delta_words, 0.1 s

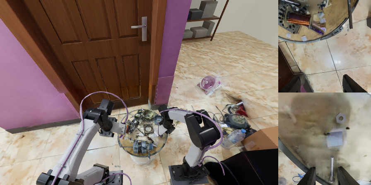R 173 833 380, 1 100 -2, -61 2 79, 22. L -177 639 302, 8 98 19, -13 20 -97, 45. Camera 860, -2 72 69, 100 3 0

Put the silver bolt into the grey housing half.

R left 3 down 7 away 4 tipaway 1 cw 1 tipleft 1 close 22 L right 0 open 1
